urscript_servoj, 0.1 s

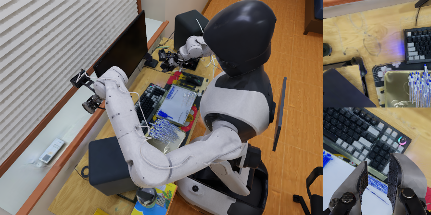R joints -47 -27 62 -131 -26 20 73, 435 -201 279, 64 29 -71, 49 -87 9, 20. L joints -31 -40 -1 -89 -5 31 -74, 559 243 439, 57 -8 -82, -14 -99 0, 120. Camera 78 581 1132, 24 -50 -83, -91 -42 -1
servoj([-0.8133, -0.4732, 1.0856, -2.2917, -0.4558, 0.3515, 1.2685]) # right
rq_move(212) # right
servoj([-0.5368, -0.6931, -0.0099, -1.5521, -0.0957, 0.5367, -1.2914]) # left
rq_move(0) # left

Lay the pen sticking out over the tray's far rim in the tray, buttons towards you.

servoj([-0.7225, -0.5457, 0.9419, -2.2568, -0.4982, 0.3201, 1.3105]) # right
rq_move(213) # right
